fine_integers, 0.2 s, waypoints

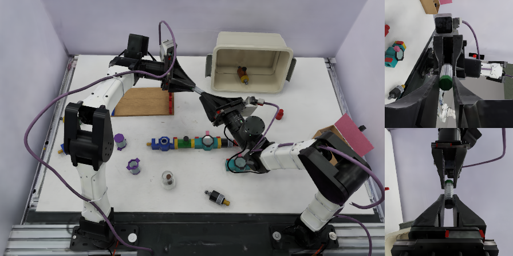R 362 -2 247, 86 50 14, -3 -23 97, 15. L 398 42 259, 0 -97 -23, -3 -23 97, 15. Camera -184 49 954, 52 -1 -85, -1 -100 1
36220,-242,24700,9915,14104,18065,1480,39818,4202,25853,18068,-210,224,1524

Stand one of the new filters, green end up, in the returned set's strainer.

36225,-240,24616,9870,14170,18124,3426,39713,4303,25877,18071,-217,230,0
